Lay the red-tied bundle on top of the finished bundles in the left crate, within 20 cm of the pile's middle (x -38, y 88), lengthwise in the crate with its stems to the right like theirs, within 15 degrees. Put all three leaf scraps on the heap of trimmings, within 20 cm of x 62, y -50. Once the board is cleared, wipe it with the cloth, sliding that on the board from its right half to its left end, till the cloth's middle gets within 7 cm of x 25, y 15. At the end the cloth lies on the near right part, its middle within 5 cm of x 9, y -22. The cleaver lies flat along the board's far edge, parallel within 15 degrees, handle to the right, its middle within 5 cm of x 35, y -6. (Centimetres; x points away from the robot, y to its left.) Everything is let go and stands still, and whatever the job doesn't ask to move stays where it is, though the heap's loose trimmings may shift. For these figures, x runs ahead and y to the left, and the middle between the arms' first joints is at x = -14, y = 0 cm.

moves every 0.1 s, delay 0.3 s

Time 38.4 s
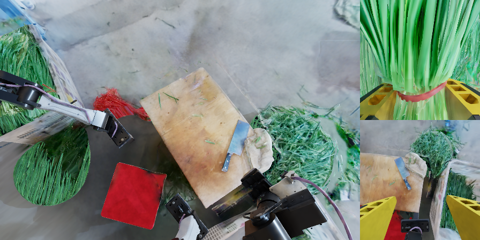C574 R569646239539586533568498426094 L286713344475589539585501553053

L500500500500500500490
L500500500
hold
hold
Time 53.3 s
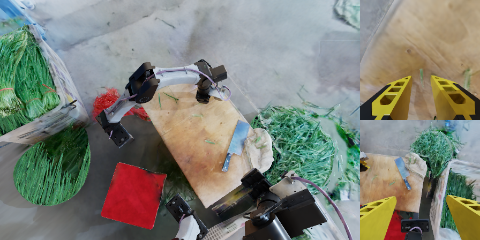C574 R569646239539586533568498426094 L533719343518598497479501402034

L498529500499500503500
L497531499498500504500
L497531499498500504500
L500500500500500500500
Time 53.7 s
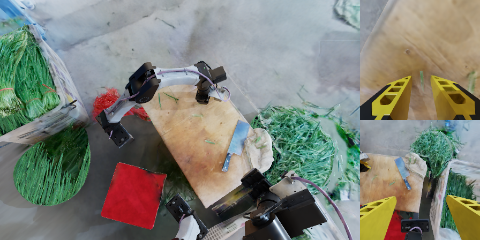C574 R569646239539586533568498426094 L534721343519598497479501402034

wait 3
L500501500500500500465
L500501500500500500465
L500501500500500500487
hold
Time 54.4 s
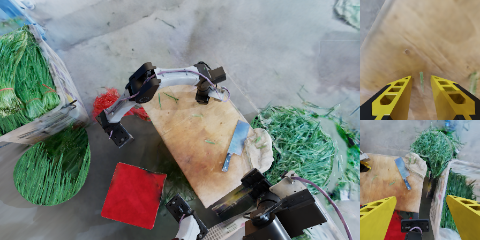C574 R569646239539586533568498426094 L533721343519598497479501402024

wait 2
L500486500
L500471500
L500471500
L502475501
L499486500
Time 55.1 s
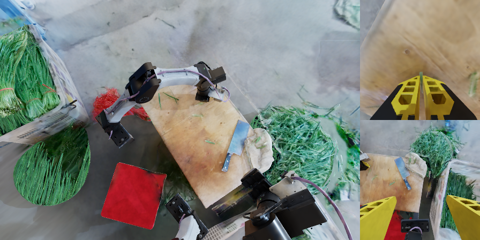C574 R569646239539586533568498426094 L533721343519598497479501402004

L499493500
L499496500
L500496500
L501496501
